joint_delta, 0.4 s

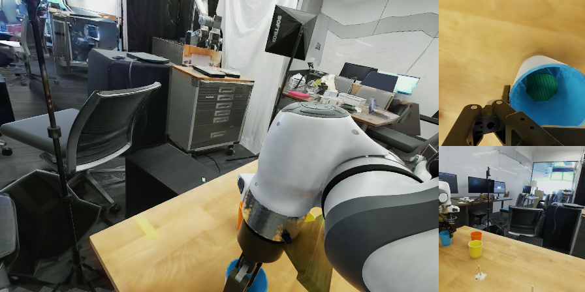R joints 27 39 3 -116 -6 156 14, 505 305 59, 1 0 -100, -37 93 0, 77. Camera 374 538 452, 69 -57 -44, -56 -81 19

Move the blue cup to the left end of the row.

R500498500500500493500511
